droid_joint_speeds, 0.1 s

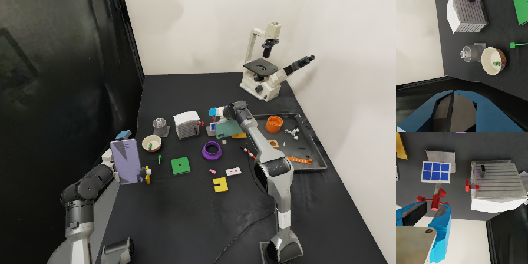R joints 19 121 -119 -1 51 -39, 629 -88 169, 68 17 -71, -23 97 1, 32. L joints 18 54 -59 -34 51 -99, 330 258 268, 87 -16 -47, -47 8 -88, 48. Camera -112 -6 858, 66 1 -75, 1 -100 -1

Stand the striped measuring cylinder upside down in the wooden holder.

[0.01, -0.23, 0.19, -0.01, 0.04, 0.01, 0.78, 0.00, 0.00, 0.00, 0.00, 0.00, 0.00, 0.68]
